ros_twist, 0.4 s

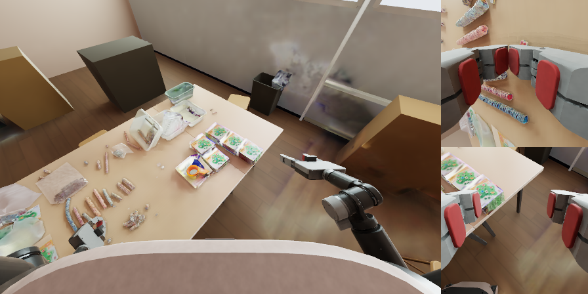R 536 -398 326, 74 1 -67, 1 -100 -1, 105. L 277 718 9, 57 42 -71, -58 -41 -71, 12. Base. Camera 80 -1 1004, 61 0 -79, 0 -100 0

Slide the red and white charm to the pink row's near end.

right_twist: {linear: {x: 0.000, y: 0.000, z: 0.000}, angular: {x: 0.00, y: 0.00, z: 0.00}}
right_gripper: {position: 0.105}
left_twist: {linear: {x: 0.027, y: 0.000, z: 0.001}, angular: {x: 0.00, y: 0.00, z: 0.09}}
left_gripper: {position: 0.012}
cmd_vel: {linear: {x: 0.000, y: 0.000}, angular: {z: 0.000}}
